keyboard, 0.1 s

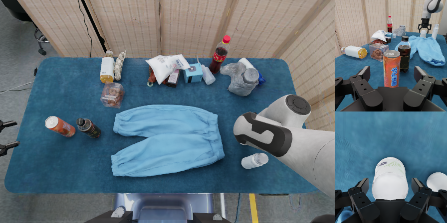R 366 781 206, 0 100 0, 16 0 -99, 77. L -582 674 181, 88 23 40, 42 0 -91, 78. Camera 847, 0 93 37, 100 0 0

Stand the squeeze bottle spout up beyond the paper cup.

R> r13 L> r1 s1
